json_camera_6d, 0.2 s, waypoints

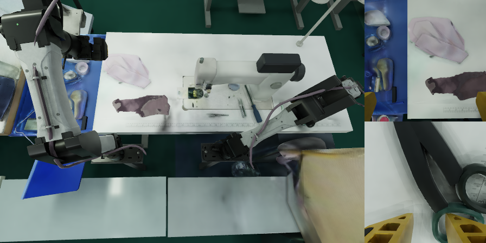R 575 -38 901, -2 31 95, 13 95 -30, 28. L -303 -219 599, -5 -19 98, 100 1 6, 94. Camera 840, 5 -31 -95
{"right": {"position": [0.575, -0.038, 0.901], "rotation": [0.992, -0.114, 0.056, 0.125, 0.945, -0.302], "gripper": 0.028}, "left": {"position": [-0.303, -0.219, 0.599], "rotation": [0.024, -0.981, -0.191, 0.998, 0.013, 0.057], "gripper": 0.094}}

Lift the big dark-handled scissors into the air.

{"right": {"position": [0.573, -0.037, 0.897], "rotation": [0.992, -0.112, 0.062, 0.125, 0.945, -0.301], "gripper": 0.028}, "left": {"position": [-0.303, -0.219, 0.599], "rotation": [0.024, -0.981, -0.191, 0.998, 0.013, 0.057], "gripper": 0.094}}
